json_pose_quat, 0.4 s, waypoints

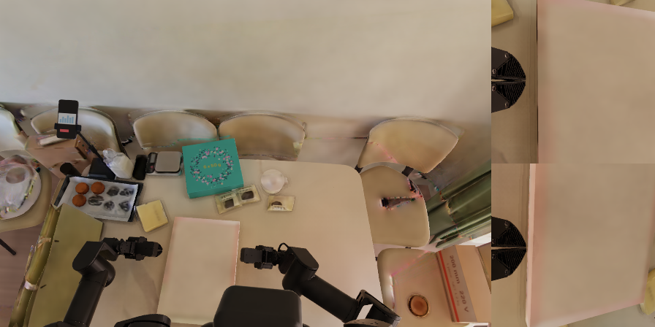R 317 27 100, 18 55 -82, 98 -7 18, 0. L 334 379 103, 14 -39 -91, -98 5 -18, 0. Camera 65 26 1384, 47 0 -88, 2 -100 1
{"right": {"position": [0.317, 0.027, 0.100], "rotation": [0.137, -0.678, -0.669, -0.271], "gripper": 0.000}, "left": {"position": [0.334, 0.379, 0.103], "rotation": [0.080, 0.660, -0.721, 0.195], "gripper": 0.000}}

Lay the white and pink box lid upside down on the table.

{"right": {"position": [0.319, 0.030, 0.083], "rotation": [0.138, -0.676, -0.672, -0.270]}, "left": {"position": [0.334, 0.374, 0.087], "rotation": [0.079, 0.659, -0.723, 0.194]}}
